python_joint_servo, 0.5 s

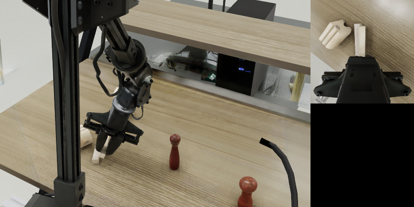R joints 13 8 40 29 50 -36, 221 112 35, -17 34 -93, 42 -82 -38, 9. Camera -230 -240 502, 73 41 -56, 49 -87 0
arm.servo_j([0.233, 0.147, 0.696, 0.511, 0.879, -0.620])
arm.gripper.move(0.009)

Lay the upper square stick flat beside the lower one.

arm.servo_j([0.210, 0.166, 0.689, 0.542, 0.887, -0.668])
arm.gripper.move(0.000)
